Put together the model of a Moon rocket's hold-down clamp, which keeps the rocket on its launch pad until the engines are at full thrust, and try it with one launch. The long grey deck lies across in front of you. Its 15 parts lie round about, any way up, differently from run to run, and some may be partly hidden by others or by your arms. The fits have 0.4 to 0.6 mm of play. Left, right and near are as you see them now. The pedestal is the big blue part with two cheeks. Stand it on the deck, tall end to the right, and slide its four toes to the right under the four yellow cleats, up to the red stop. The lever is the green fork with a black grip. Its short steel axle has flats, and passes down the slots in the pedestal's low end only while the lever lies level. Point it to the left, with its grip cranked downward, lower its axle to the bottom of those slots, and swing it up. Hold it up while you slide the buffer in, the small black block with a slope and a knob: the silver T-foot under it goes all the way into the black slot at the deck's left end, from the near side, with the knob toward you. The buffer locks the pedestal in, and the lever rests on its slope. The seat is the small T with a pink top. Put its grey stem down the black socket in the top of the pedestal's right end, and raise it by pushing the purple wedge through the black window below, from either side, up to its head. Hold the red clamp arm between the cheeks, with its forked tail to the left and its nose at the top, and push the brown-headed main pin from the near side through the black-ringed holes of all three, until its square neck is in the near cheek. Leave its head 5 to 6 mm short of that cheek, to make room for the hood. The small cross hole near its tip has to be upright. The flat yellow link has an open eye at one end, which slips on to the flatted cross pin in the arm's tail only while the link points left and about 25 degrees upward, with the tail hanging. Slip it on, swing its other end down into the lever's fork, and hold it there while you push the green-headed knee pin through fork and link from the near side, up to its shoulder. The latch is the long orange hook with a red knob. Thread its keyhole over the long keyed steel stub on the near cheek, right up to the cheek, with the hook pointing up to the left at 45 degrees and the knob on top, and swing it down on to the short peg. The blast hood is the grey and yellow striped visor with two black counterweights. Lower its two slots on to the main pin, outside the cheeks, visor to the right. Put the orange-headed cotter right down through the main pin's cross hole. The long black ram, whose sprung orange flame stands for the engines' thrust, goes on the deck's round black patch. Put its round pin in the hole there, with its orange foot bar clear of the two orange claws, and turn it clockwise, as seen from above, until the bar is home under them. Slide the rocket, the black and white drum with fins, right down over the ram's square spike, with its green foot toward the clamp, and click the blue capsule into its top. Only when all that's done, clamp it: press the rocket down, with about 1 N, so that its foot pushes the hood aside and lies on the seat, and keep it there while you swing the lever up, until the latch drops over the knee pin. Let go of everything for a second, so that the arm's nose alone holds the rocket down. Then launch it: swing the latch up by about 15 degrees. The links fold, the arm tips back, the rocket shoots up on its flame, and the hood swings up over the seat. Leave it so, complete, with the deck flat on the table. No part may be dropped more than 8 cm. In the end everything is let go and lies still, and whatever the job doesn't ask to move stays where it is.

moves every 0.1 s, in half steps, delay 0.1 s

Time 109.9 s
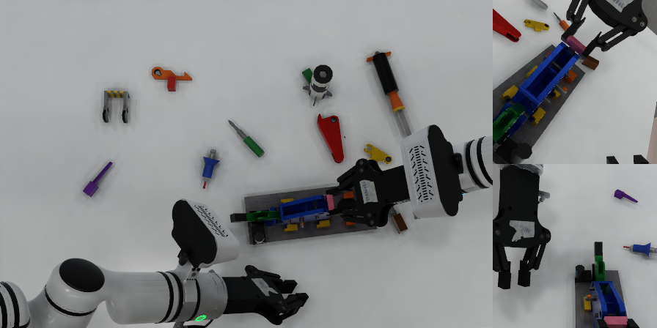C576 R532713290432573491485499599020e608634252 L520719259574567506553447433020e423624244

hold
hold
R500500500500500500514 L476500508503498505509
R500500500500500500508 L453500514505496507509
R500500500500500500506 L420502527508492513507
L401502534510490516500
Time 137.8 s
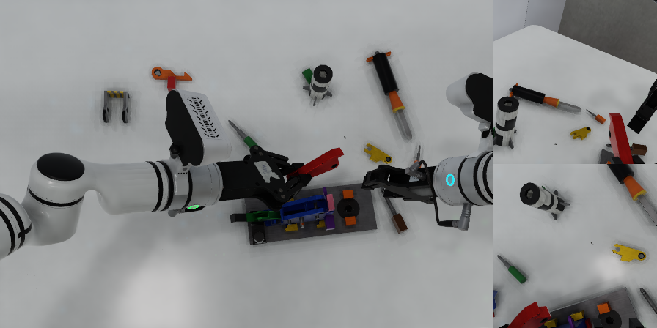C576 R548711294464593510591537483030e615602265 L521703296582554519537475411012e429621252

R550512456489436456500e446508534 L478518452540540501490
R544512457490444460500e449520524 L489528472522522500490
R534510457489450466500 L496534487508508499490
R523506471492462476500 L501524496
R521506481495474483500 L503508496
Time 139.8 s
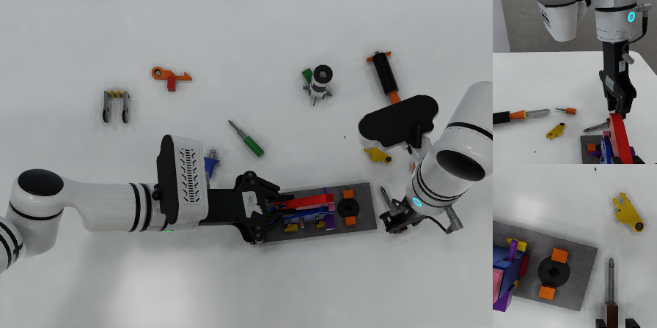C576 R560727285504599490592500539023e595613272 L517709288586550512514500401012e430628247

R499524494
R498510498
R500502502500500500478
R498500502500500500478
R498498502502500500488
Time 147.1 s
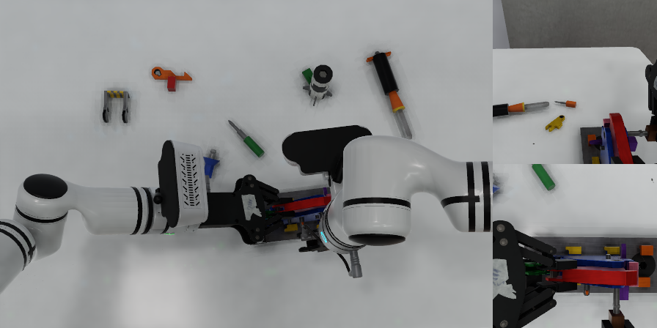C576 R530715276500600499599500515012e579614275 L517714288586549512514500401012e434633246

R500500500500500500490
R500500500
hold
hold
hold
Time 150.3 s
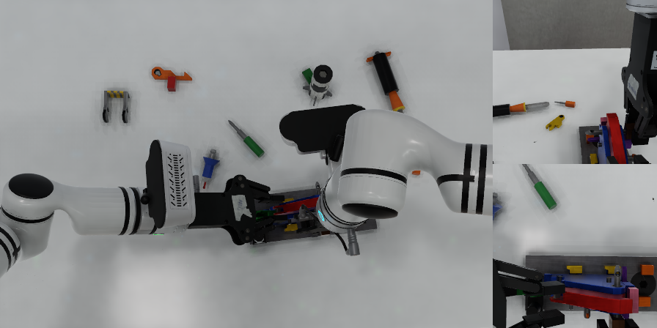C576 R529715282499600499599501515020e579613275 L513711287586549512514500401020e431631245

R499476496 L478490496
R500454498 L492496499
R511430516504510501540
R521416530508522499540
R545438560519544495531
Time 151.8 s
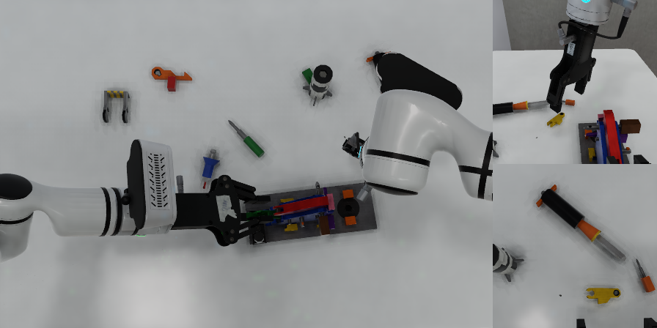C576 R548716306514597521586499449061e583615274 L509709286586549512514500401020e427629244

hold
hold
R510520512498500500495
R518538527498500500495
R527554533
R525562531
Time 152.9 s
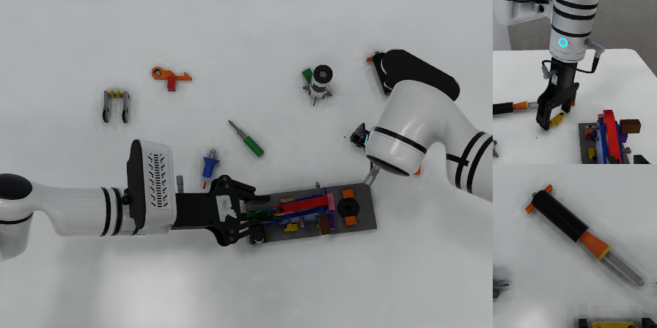C576 R553731313514597520586499449056e579623271 L509709287586549512514500401020e427629244

R500500498500500500460
R502500498500500500460
R502500500500500500460
R504500501500500500460
hold
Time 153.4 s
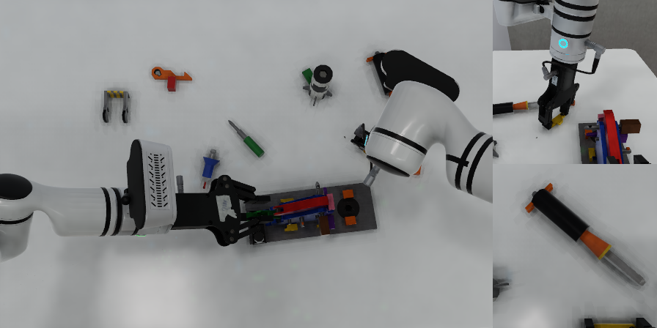C576 R553731313513597520586499449045e579623271 L509709287586549512514500401020e427628244

hold
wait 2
R500474500 L506496487487488508494
R498448500500502502490 L513492472473474516494
R492416488496512512490 L523482447459462526500
R482396475494522521490 L527478438450454532500
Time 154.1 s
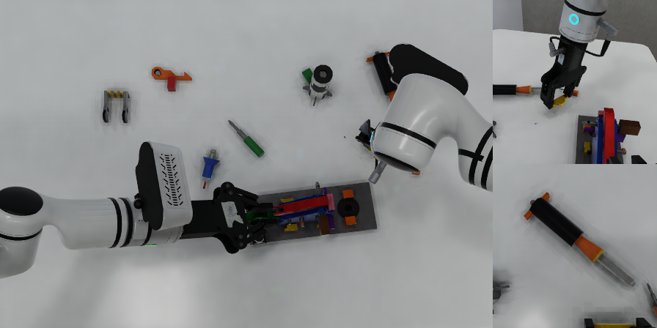C576 R553725312512597519584500446045e584619272 L510709283580558516529487405015e423621245

R476388460490536533490 L532470430445450535500
R469390442486546544490 L535470427443450537500
R467408434485554552490 L533474435449456536500
R465428429485558556490e616514434 L532476441456464531500
R464456423482560558490e608540411 L524482455468476523500
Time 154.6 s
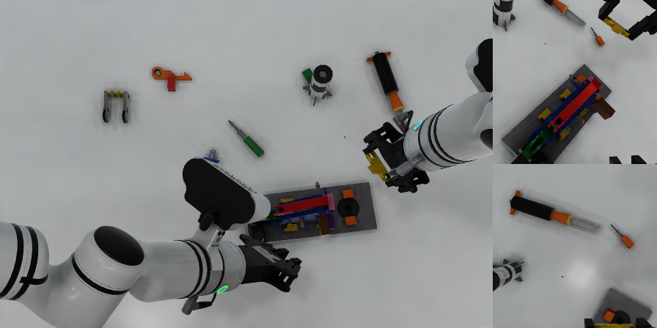C576 R546700299482598509553517417045e606611267 L517704267550586510575462446015e436596263

R462472425484560558490 L517488470479484517500
R462496423482562558490 L508494487490492509500
R462514423482562560490 L507498495
R463546419482562560490
R461566420482562560490 L500502500
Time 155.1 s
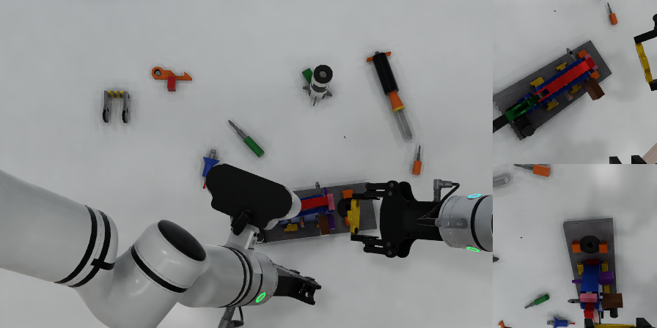C576 R537699281442579518491515402045e626625236 L520702262541591503584463460015e452585268

R470580434482550546490
R483588455485540532490
R492570476491526519490
R499558482492518511490
R499526496497510506490
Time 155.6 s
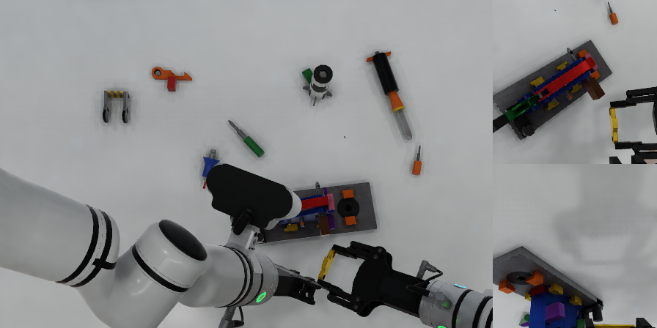C576 R530716268427560532457497410045e622638207 L520702262541591503584463460015e452585268

R502510498495506503490
hold
hold
hold
hold
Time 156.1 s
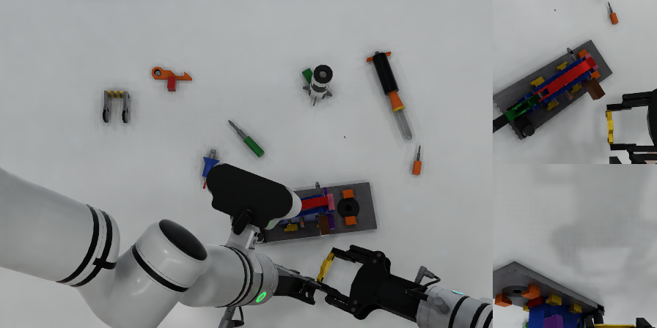C576 R530718268427559534455495411045e619640204 L520702262541591503584463460015e453586268

L509514508
L520526515500502498500
L531540523
L536550528498502498500
L533550520
L527544511
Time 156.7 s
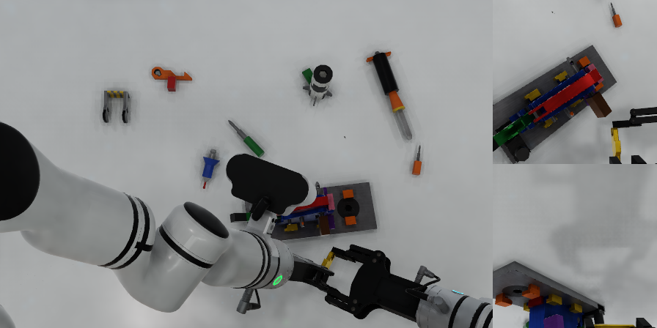C576 R530718268427559534454495411045e619640204 L526711267542591502583462459015e459591270

L518534501
L512528498
L508516499
L502510498
L500504500500500498485e492508499
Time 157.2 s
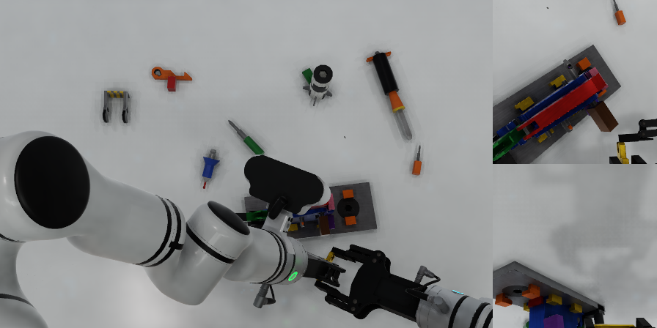C576 R530718268427559534454495411045e619640204 L530717268543590502583462458015e464597270

L498500498500500498485
L500498498500498500494
L500498500500498500495
L500500500500500500495
L502500500500500500495
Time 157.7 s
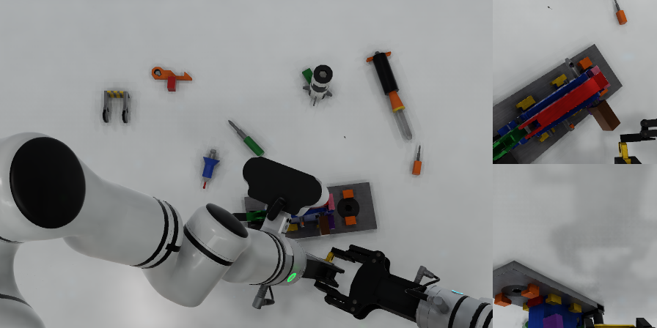C576 R530718268427559534455495411045e619640204 L529718268543590503583462459006e464598270

hold
R500502500500500500514
R500502500500500500508
R500502500500500500507
hold
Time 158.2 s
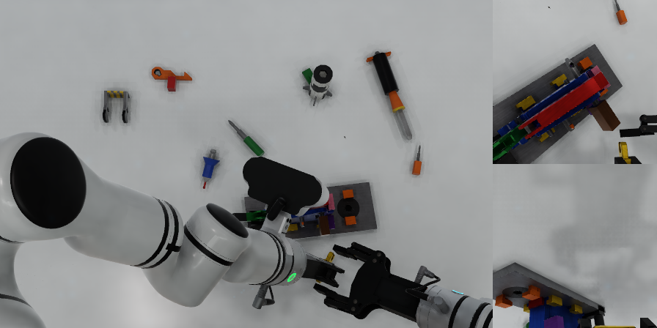C576 R531718268427559534454495411053e619639203 L529718268543590503583462459006e464598270

R518484491
R537468482
R554444493512484492477
R556422507521468483477
R547424534537446474484 L476494498
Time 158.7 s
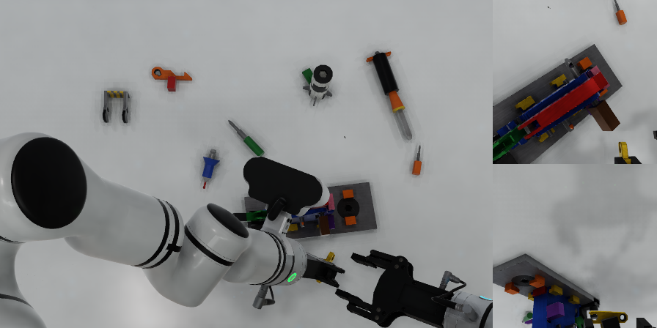C576 R538710266427560531460499408039e625633203 L530718268543590503583462459006e462598270

R535436546548428467500 L454486496
R523452559553424464500 L422480495
R513464555551426464500 L404476494
R502476551551424464500 L390474494
R495484552550424466500e481482600 L386472493
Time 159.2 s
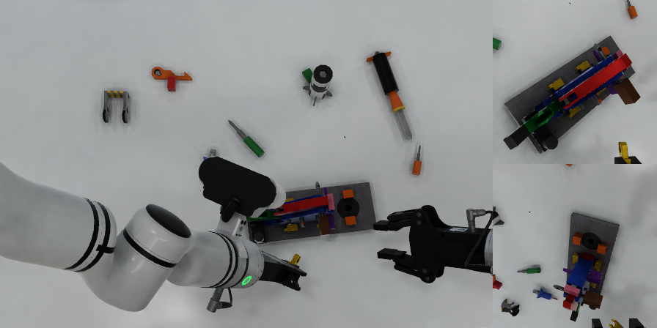C576 R545698277432572514526542413030e633621226 L515713267543590502582462458006e449594268

R483492552548426466500e467488600 L400474493
R475498551548426466500 L414478496
R460508548548424466500 L440482496
R454518545549426464500 L454488496
R440526541548424466500 L478494496
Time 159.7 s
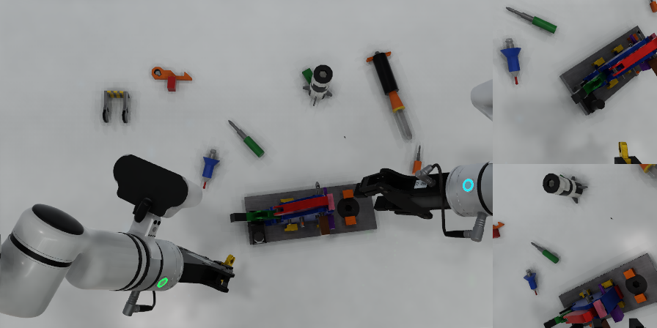C576 R540698291451586511582550474030e623617250 L494708265543590503583462458006e434586262

R433532539546424465500 L488500498
R424546540546426465500
R416554539548424466500
R420562527539436470500
R428564520530450477500
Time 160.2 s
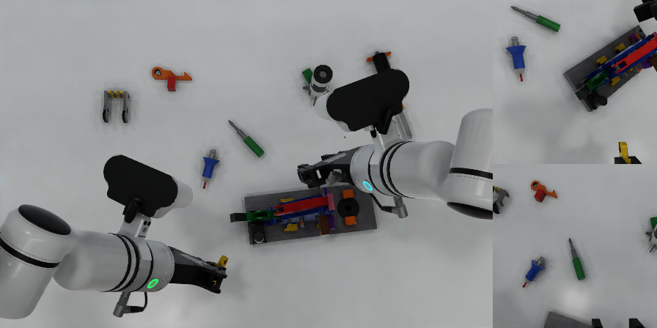C576 R523708302468592524586517549030e600619268 L493707265543590503583462459006e432585261

R453552512519468483500
R468538507512480490500
R485520506507490495500
R494508501
hold
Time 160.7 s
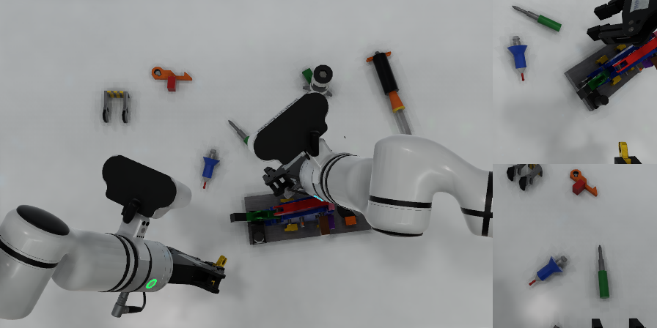C576 R513718304472591529574501567030e585623270 L492707265543590503583462459006e432585261

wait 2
R485514518502500498492
R472530532502500498492
R465546537500500500494
R467554539
R479548531
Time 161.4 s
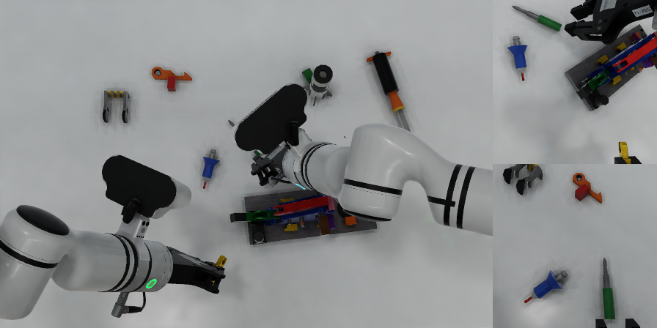C576 R508725310472591530573500569022e578626269 L492707265543590503583462459006e432585261

R487538520
R496520510
R497508504
R498500502502502500478
R498500500502500500478
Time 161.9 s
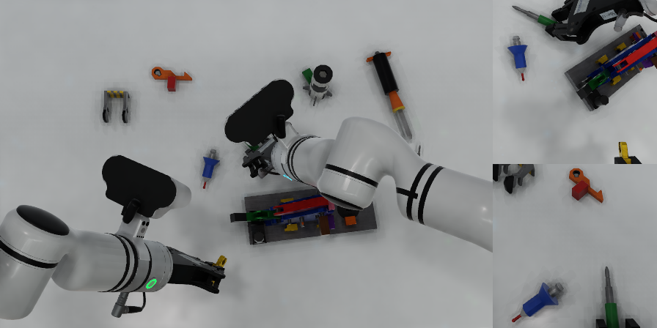C576 R506731314473591531574499567017e570629267 L492707265543590503583462459006e432585261

R499500496500498500489
R501500496498500500490e497492506
R502500500500502500490
R502500502502500500490
hold
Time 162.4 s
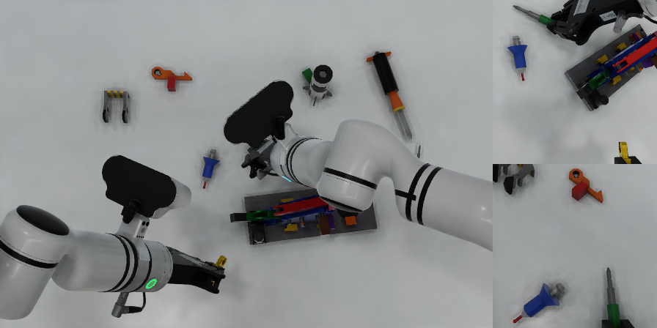C576 R505731314473591531574499567011e570628267 L492707265543590503583462459006e432585261

hold
hold
hold
hold
R500476500
R502452500
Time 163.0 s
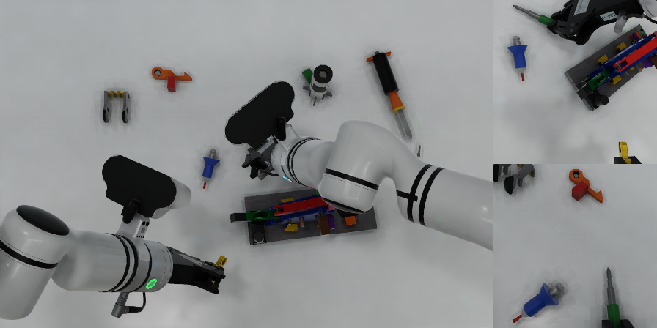C576 R506730314472591531574500567011e572627268 L492707265543590503583462459006e432585261

R538446502500484500490
R573452500500472500490
R613478505500470498490
R620496500500466500490
R617516501500470500490
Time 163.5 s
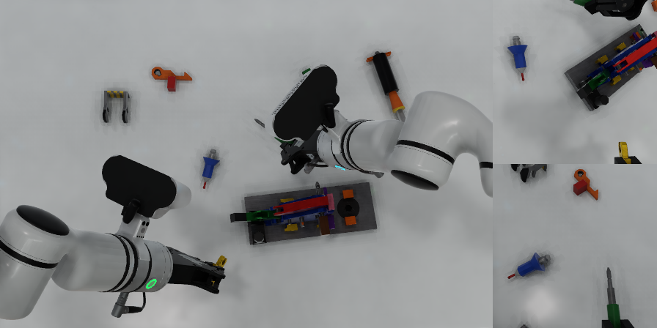C576 R520721313466591524558500582011e589620271 L492707265543590503583462459006e432585261

R608524506500474500490
R570534504500486502490
R543540507500498500490
R514536500
R502528500
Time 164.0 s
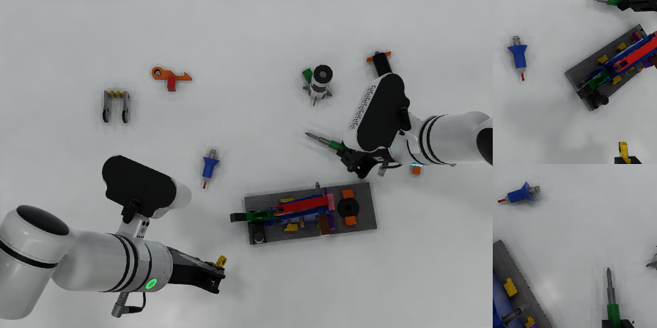C576 R538728313462591518542499591011e601622266 L492707265543590503583462459006e432585261

R500516500
R500506500
hold
hold
hold
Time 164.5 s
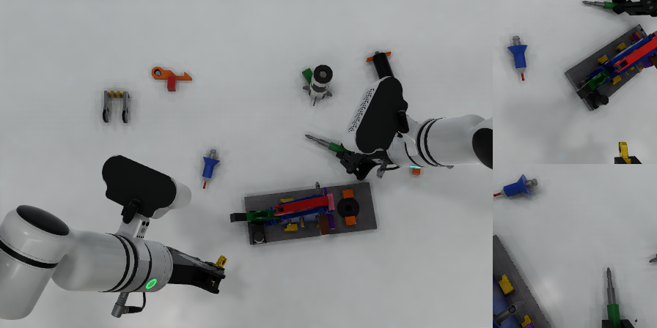C576 R539730313462591518543500590011e600624265 L492707265543590503583462459006e432585261

hold
R500502498500500500514
R500502498500500500511
R500500500500500500509
hold
R509478495
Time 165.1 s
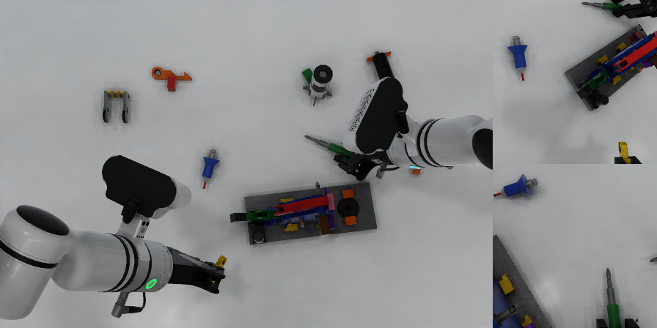C576 R539730313462591518543500590021e600624266 L492707265543590503583462459006e432585261

R518458491
R517468495494498485500
R509488497487498467500
R493504505488498465500
R493518507489498470500
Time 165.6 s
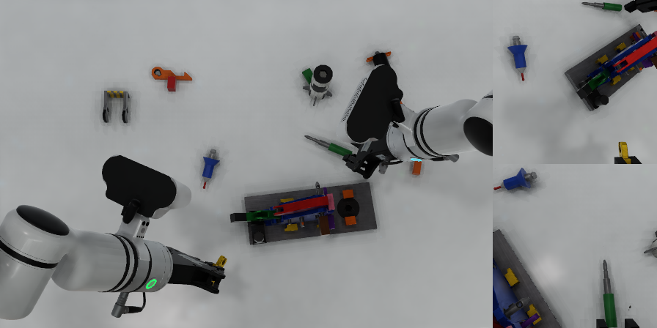C576 R541725312475596513544500590021e596618270 L492707265543590503583462459006e432585261

R497530504493500483500
R495532505497500493500
R502522502
R498508502
R498500502500500500479
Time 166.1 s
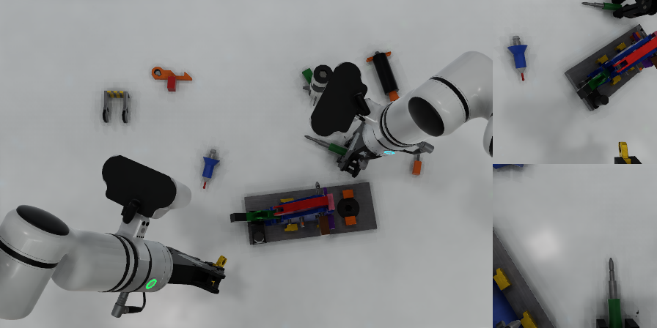C576 R540731313485599508543499590021e582620272 L492707265543590503583462459006e432585261

R498498502500500500479
R500498502500500500489
R500498502500500500490
R500500500500500500490
R500500500500500500490
hold
R500476500 L503500507509504506495
R498450498502500502490 L506500511520510512495
R505424483508486512490 L515500529533518520495
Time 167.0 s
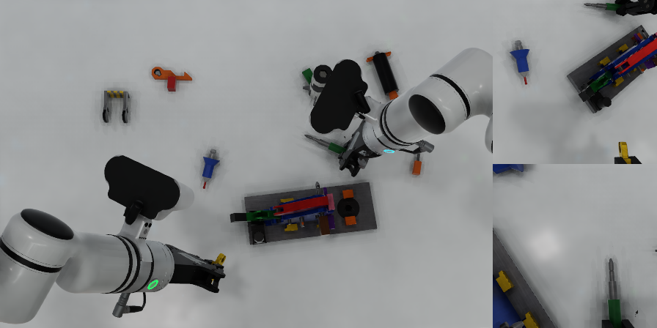C576 R540728313485599508544500590011e586618272 L492708266540591506583467455006e433585261

R513410460513476520490 L519502544540520527495
R523422435521472530490 L530502576537524533495
R523434423528470537490 L534502599533526536495
R525458409533476536490e644502388 L524500610531534546495
R522470418537486535490e622530362 L512500595523540557495
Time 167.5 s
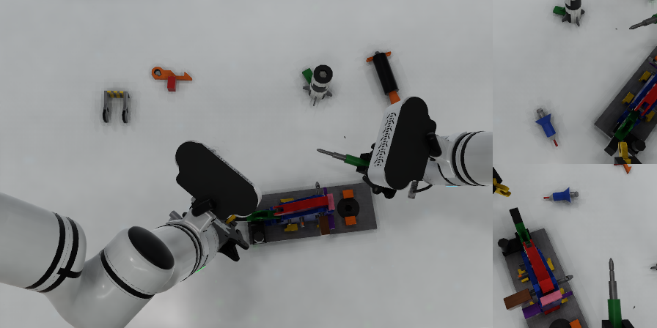C576 R543710302460589522525488596011e615608262 L495709284517594529576506435006e450587267

R514486415537494531490 L506504560503540553495
R509494449521502518490 L531494544495532530495e626470474
R508500451522506516490 L538488551496526522495e555504487
R502492478521502510490 L529496531490520521495
R514516456521512510490 L531504471472528522495
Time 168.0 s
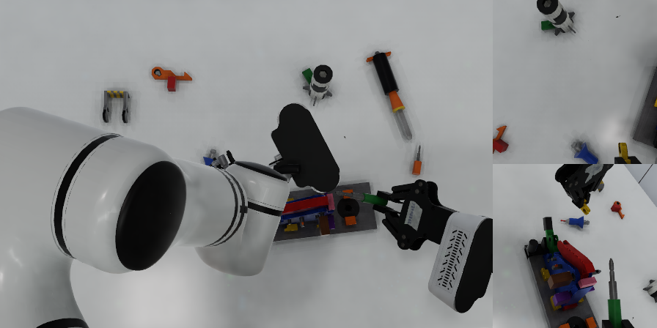C576 R547707288444572542524466591011e631621227 L498709296492596528545528415006e482581266

R511510461541514509490 L535506425456536521495
R520536442535522508490 L528506440457532513495
R517540456530522505490 L521506473463526506495
R513534472520518501490 L507518495477512502495
R510528479512514500490 L507532497490500500495
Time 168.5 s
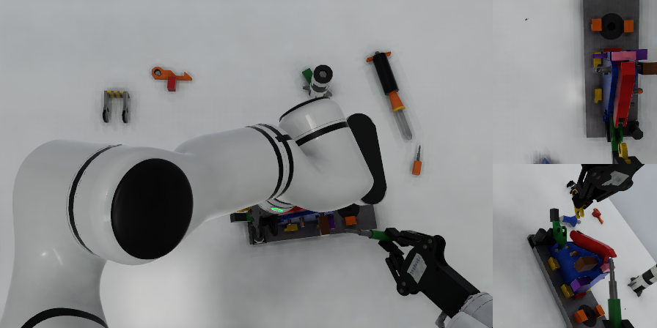C576 R550713278448553567535442574011e619634190 L504710287483599501514503401006e482592267

R503512492508506501490 L503522494
R503508494 L505508495
R502500500
hold
L503502496
